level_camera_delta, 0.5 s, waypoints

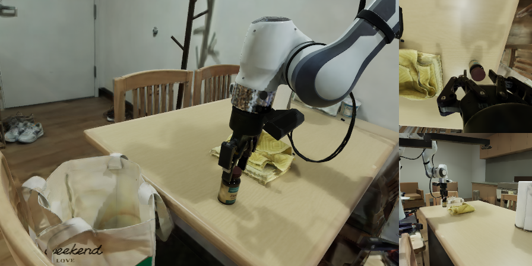R 141 353 561, 0 100 0, -60 1 -80, 68. Camera 439, 7 43 90, 99 -16 0

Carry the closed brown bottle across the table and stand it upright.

R498536500500500500502
